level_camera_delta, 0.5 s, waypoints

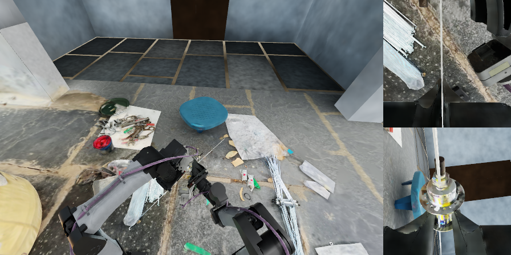R 3 656 401, -68 -12 73, 11 -99 -7, 22. L -95 639 280, 18 96 21, 74 1 -67, 1. Camera 876, 0 71 70, 100 0 0

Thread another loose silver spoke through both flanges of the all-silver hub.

R500500500500500500478 L512497511500501499499
